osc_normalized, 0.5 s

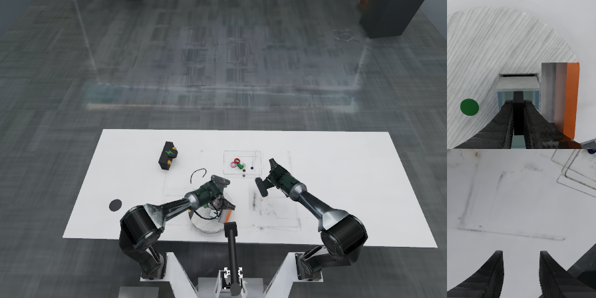R 316 -210 148, 40 -23 -89, 87 39 29, 30. L 215 58 98, 13 -4 -99, -34 -94 0, 8. Camera -110 8 1059, 53 2 -85, 1 -100 -2

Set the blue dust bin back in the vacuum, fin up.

[0.000, 0.000, 0.000, 0.000, 0.000, 0.000, 0.38, 0.029, -0.019, -0.053, 0.047, 0.128, -0.008, 1.00]
